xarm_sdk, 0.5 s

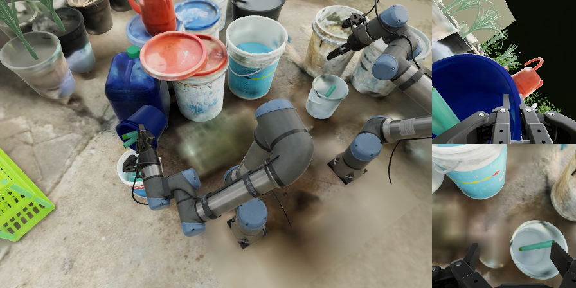R 369 -355 436, 48 2 -88, 2 -100 -1, 87. L 463 542 392, 97 -19 16, -24 -52 82, 11. Camera -205 583 1249, 46 -26 -85, -50 -87 0
right.set_servo_cartesian([368.7, -355.5, 435.7, -179.1, -28.5, 0.7])
right.set_gripper_position(845)
left.set_servo_cartesian([462.6, 541.6, 392.4, 79.0, -33.3, 85.2])
left.set_gripper_position(105)

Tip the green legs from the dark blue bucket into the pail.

left.set_servo_cartesian([459.6, 547.2, 390.7, 76.8, -30.4, 87.3])
left.set_gripper_position(1)
